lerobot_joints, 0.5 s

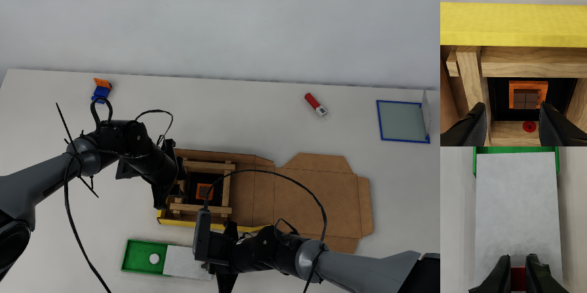R joints 53 97 -36 71 17 -101, 147 2 36, 2 52 -86, 100 -5 0, 10. L joints -26 105 -66 -26 47 -100, 295 73 76, 0 -35 -94, 100 0 0, 35. Camera 14 -31 821, 45 3 -89, 6 -100 0
{"right_j1.pos": 52.8, "right_j2.pos": 97.1, "right_j3.pos": -35.6, "right_j4.pos": 71.3, "right_j5.pos": 16.9, "right_j6.pos": -101.4, "right_grip.pos": 10, "left_j1.pos": -25.6, "left_j2.pos": 104.6, "left_j3.pos": -65.7, "left_j4.pos": -26.4, "left_j5.pos": 47.4, "left_j6.pos": -100.1, "left_grip.pos": 35}

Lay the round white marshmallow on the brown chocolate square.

{"right_j1.pos": 52.8, "right_j2.pos": 97.1, "right_j3.pos": -35.6, "right_j4.pos": 71.3, "right_j5.pos": 16.9, "right_j6.pos": -101.4, "right_grip.pos": 0, "left_j1.pos": -27.4, "left_j2.pos": 89.5, "left_j3.pos": -47.6, "left_j4.pos": -27.1, "left_j5.pos": 45.8, "left_j6.pos": -99.2, "left_grip.pos": 47}
